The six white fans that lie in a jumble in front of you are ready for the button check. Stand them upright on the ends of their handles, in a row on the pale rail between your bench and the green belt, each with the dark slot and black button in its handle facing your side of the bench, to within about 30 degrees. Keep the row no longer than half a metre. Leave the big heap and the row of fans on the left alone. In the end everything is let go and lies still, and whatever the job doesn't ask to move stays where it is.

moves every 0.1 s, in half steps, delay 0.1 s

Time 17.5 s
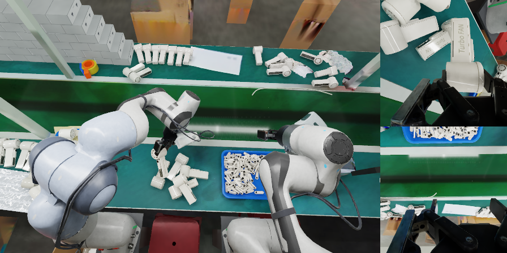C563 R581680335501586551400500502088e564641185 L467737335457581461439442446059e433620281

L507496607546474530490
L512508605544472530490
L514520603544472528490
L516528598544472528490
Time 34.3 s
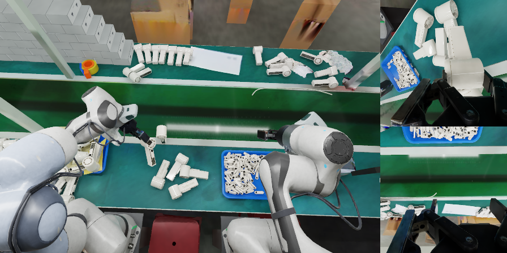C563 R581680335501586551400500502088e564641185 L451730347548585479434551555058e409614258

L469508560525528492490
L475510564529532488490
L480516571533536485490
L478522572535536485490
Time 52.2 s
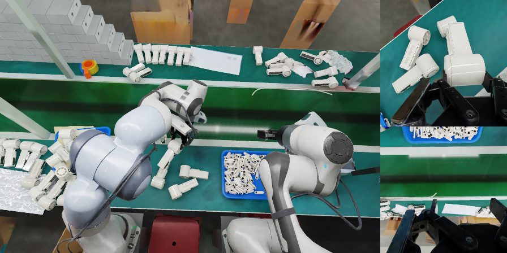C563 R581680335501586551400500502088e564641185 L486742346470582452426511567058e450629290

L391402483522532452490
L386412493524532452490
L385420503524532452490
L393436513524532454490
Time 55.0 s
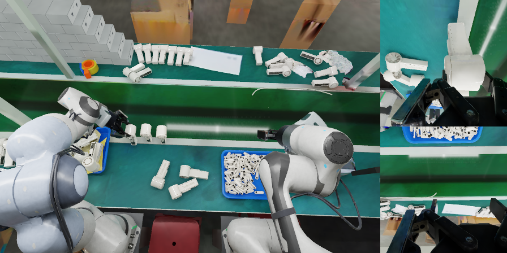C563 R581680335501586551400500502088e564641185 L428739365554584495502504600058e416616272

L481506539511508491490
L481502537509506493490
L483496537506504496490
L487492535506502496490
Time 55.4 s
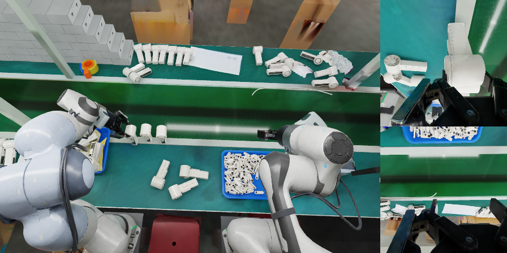C563 R581680335501586551400500502088e564641185 L427741366557582495505502600058e418617276

L489490535506502496490
L489490533506502496490
L488494527
L490498519
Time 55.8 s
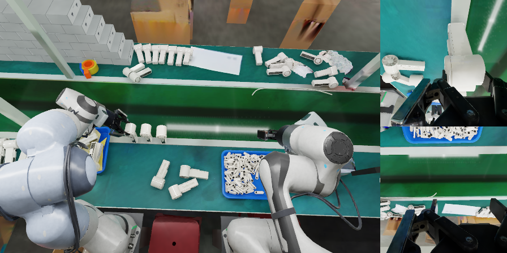C563 R581680335501586551400500502088e564641185 L426740368558581496505501600058e419617277

L495502510
hold
hold
L504498496
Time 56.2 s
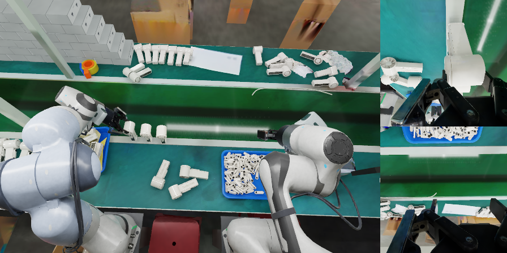C563 R581680335501586551400500502088e564641185 L425740371558582497506500600058e420618280

L504496496
L504496496
L504496496
L502496496
L502496496
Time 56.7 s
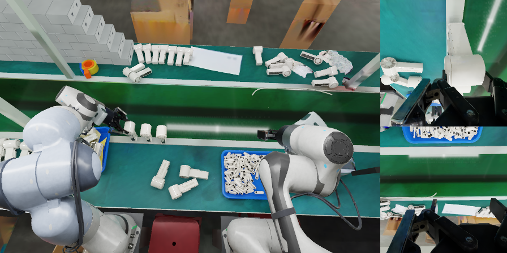C563 R581680335501586551400500502088e564641185 L425740371558582496506500600058e420618280

L502496496
L502496496
L502496496
L502496496
L502496496
L502496496
L502496496
L502498496
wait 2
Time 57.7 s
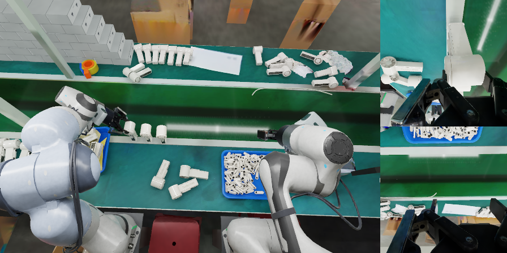C563 R581680335501586551400500502088e564641185 L425740370558581497506500600058e420618279

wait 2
L498502502
L498502502
L498506504506498502490
L498512504510500505490
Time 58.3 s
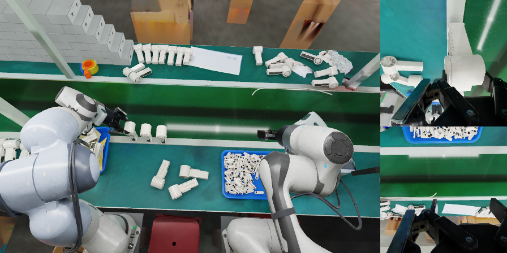C563 R581680335501586551400500502088e564641185 L425739370558581497506500600058e420618279

L500520502508500503490
L504526500506502500490
R494504498498492498500 L504528500
R490506495496486494500 L504532504504504498490
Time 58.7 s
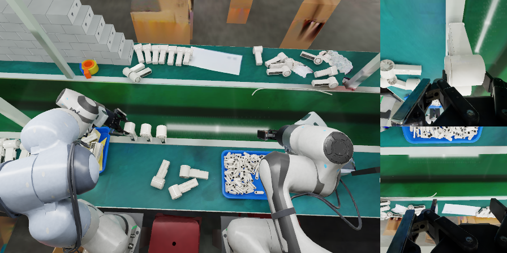C563 R581680335501586551400500502088e564641185 L425742370556583499504498600058e420618278

R475516490491472487500 L502528506
R461522483487462483500 L499524508
R444530475486454479500 L497522510
R432534470484452477500 L495522510
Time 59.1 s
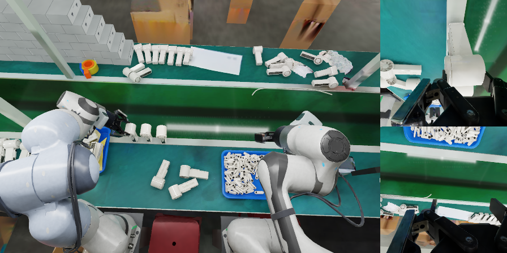C563 R578682334499588547401504489088e567641185 L426743369558582500504497600058e420618279

R425536466486452477500 L495522510
R421538462488454477500 L495522510
R439532465492464479500 L495520510
R439532463491466481500 L493516507502502502517
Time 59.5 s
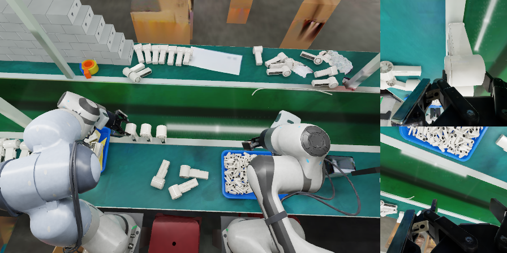C563 R566686330497592540407511466088e573641185 L426744370558582500505496600058e420618279

R437532459493466481500 L493510507500500502517
R435530457493468481500 L494510505500500502517
R427532454493468483500 L490502503500500502524
R426532452493468483500 L488488503500500502510
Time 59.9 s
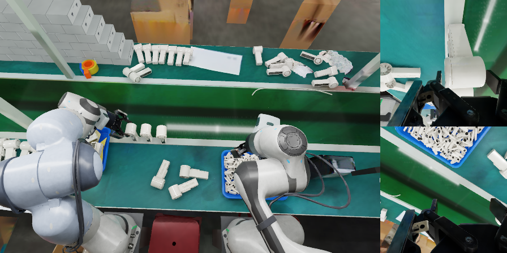C563 R555691326498594535415517450088e577641186 L425745370557582501505496600075e421618281

R422534452493466483500 L486472505500500500510
R443526461497474490500 L490472501
R441528463495476492500 L486462497
R437532461493474491500 L485454491
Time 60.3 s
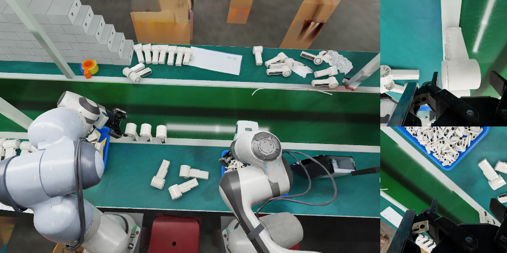C563 R544694321501595532424522438088e582641187 L424745372557582502505495600085e421619281

R423538458491470491500 L481444488
R435534465491476493500 L483446485
R431538464491476493500 L483436483
R426542466489474491500 L482430480
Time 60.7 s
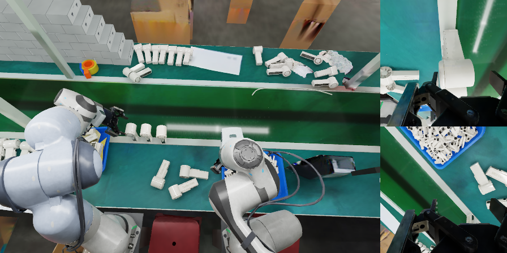C563 R535698316503595530434524429088e585640189 L421742373556583502507494600085e420619281

R417546463487472489500 L482422478494498498500
R430540470487476491500 L484428479496498498500
R428544472487476491500 L486428477496492498500
R422544474487474493500 L486430475494486496500
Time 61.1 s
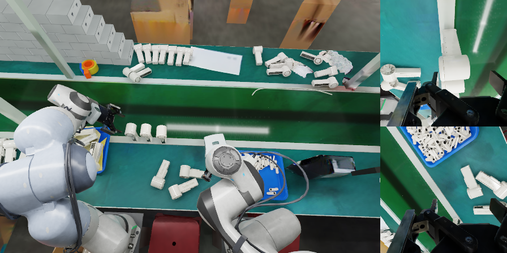C563 R526703311505596527445525421088e587637193 L418736373556583501507494600085e418617278

R412548473487470491500 L484428473494482496500
R426540478489476493500 L488436471494486496500
R426544478489476493500 L491436465494480498500
R424548476489474493500 L493436459494472498500
